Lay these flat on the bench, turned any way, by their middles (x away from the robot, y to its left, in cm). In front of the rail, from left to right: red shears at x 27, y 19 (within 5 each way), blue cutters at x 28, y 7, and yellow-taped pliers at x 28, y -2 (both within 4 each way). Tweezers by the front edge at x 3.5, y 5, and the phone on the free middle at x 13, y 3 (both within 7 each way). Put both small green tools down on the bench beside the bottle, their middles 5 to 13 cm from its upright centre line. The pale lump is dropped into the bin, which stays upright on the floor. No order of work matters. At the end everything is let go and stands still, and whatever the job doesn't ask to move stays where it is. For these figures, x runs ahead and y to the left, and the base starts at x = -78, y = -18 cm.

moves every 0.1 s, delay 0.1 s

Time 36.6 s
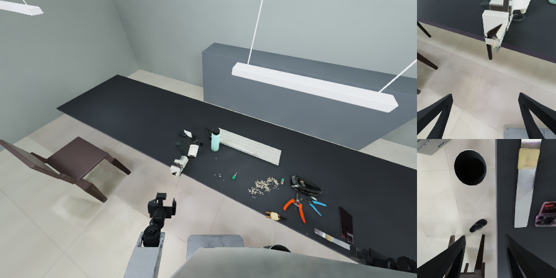C553 R676714233500600500550500587050e632600152 L438696299492562578599514500089e450632153 E500553

B519502510
B519502510
B519502510
B520502510
B515502507
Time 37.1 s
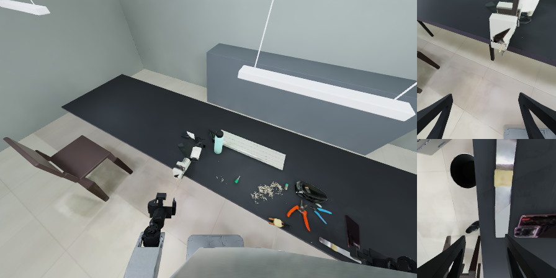C553 R683716232500600500549500587050e639602151 L444698298492562578599514500089e457633152 E500553

B510502504
B506501502
hold
hold
hold
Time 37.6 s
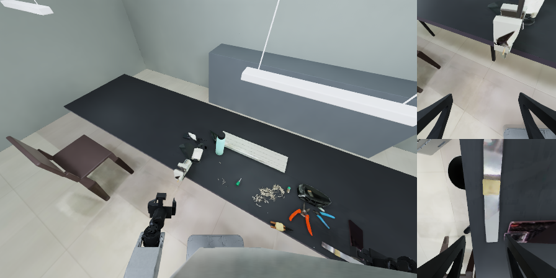C553 R675716226500600500551500586050e630604146 L438698296493562578599514498089e448634149 E500553

hold
R499500503
R498502505
R498503506501499500500e483520502
R498503507e477526502
R495505508
R492507504500500501500
R496505504e482519505
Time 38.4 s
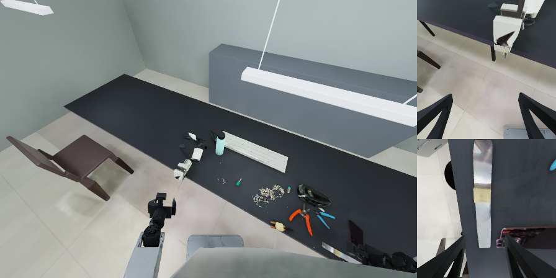C553 R673718229499600501550499587050e624611147 L438698296493562578599514498089e448634149 E500553

R501504503e478523506
R497506508
R493509503500500502500
R498507500e486514506
R500507501e483517507
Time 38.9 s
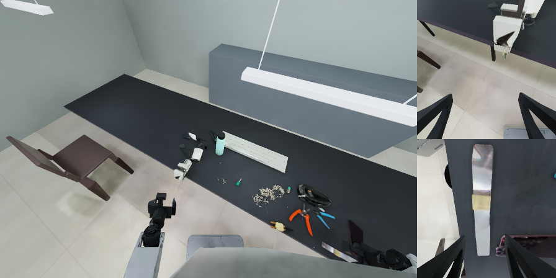C553 R674721230500600499548501588050e619617150 L438698296493562578599514498089e448634149 E500553

R496508505
R495508502501499501500
R499506501e488510505
R501506501e486512506
R497508502
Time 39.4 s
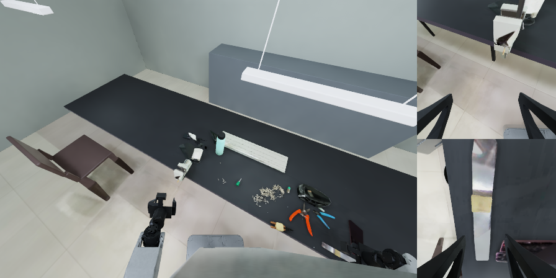C553 R674724232500600501548499588050e614623152 L438698296493562578599514498089e448634149 E500553

R497508500
R499506499
R500505500e490508505
R500505501e488510506
R497507501
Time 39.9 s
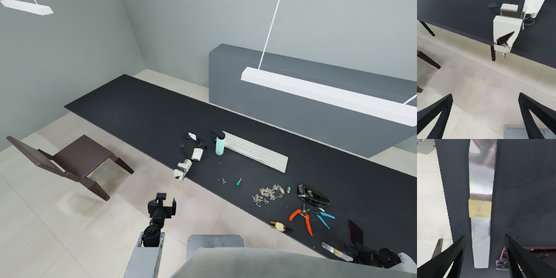C553 R674728232499600501547500588050e611626154 L438698296493562578599514498089e448634149 E500553

R498506500
R500505499
R500505500
R499505501e492506505
R499505501e492507506
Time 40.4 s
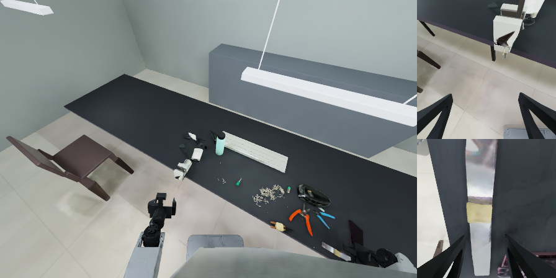C553 R674730231500600500547500588050e609629156 L438698296493562578599514498089e448634149 E500553

R497507501
R499506500
R500507500
R500500500
R500500500500500500500
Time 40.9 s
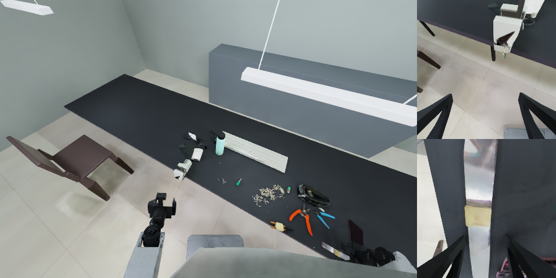C553 R674731232498600500547501588051e608630158 L438698296493562578599514498089e448634149 E500553

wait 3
R499501499
R499501499500500500460
R500501499500500500460
R500501500500500500463
R501500502501500499474
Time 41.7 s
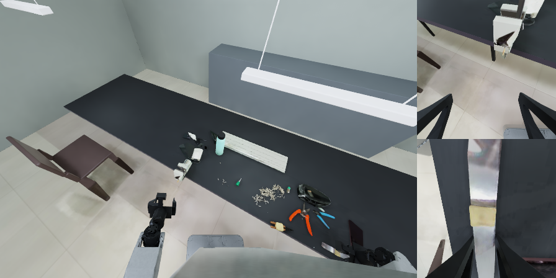C553 R673731231497600498547503588026e608630158 L438698296493562578599514498089e448634149 E500553

R501501502501500499474
R500501502502500499474
R500497502
R501493502
R501481502
R500472500
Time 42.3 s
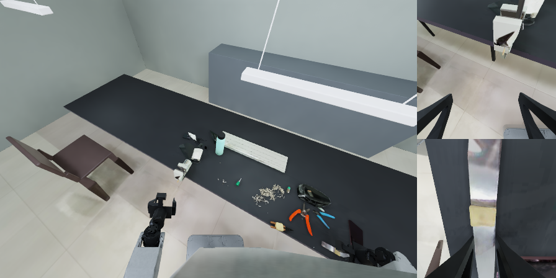C553 R673729232499600500547500588026e608630157 L438698296493562578599514498089e448634149 E500553

R501469498e494496492
R501472497e492498493
R497485498
R497495498
R498499497
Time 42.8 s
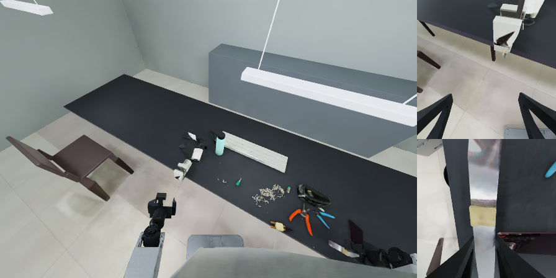C553 R674718233499600501548499588026e607629154 L438698296493562578599514498089e448634149 E500553

R498499497
R499499497
R499499498
hold
hold
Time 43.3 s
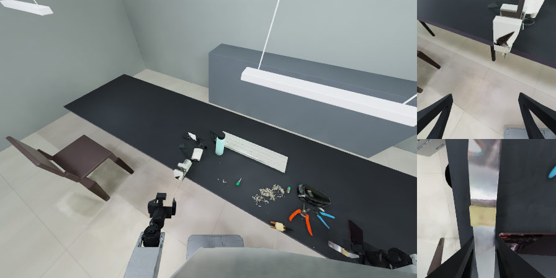C553 R674719232499600501548500588026e605629154 L438698296493562578599514498089e448634149 E500553

hold
R489499506
R477499512
R459499523500499500490
R449498528
R443497535501499501490
R442497538502498500490e474515509
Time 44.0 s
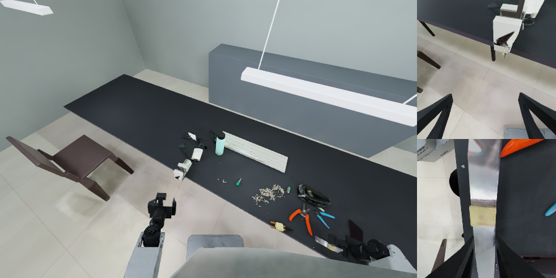C553 R654719241498600498546502589026e599632154 L438698296493562578599514498089e448634149 E500553

R441496539e475514511
R439497538
R440496538501499500490
R443495538
R441495539502499500490
